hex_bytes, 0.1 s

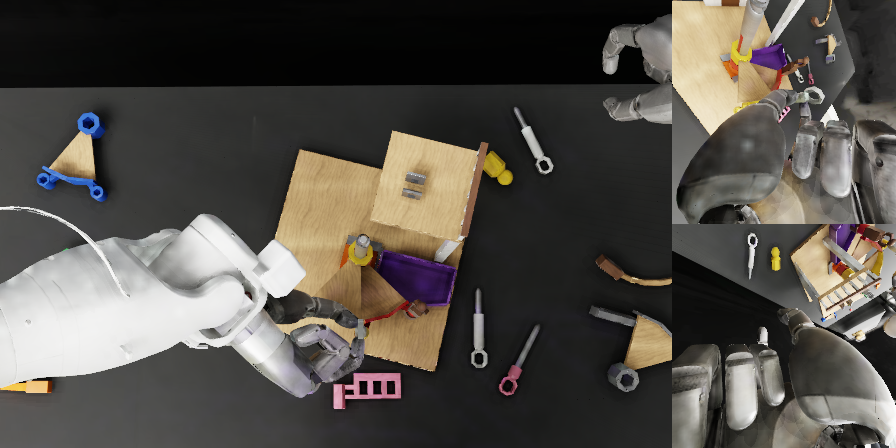R 307 780 317, -26 97 2, -8 0 -100, 30, tips -50 -75 196, -46 -112 196, -26 -77 96, -8 -80 90, 10 -86 79. L 23 864 51, 84 48 26, 28 3 -96, 9, tips -43 86 189, -42 103 190, -25 79 99, -6 81 93, 14 87 84. Camera 1030, 0 98 20, 100 0 0

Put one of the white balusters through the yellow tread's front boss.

800800800800800800AC78008008008008008008008008008008008008008008007F67FD80D800800800FFF800800800800800800800800800800800800800800800
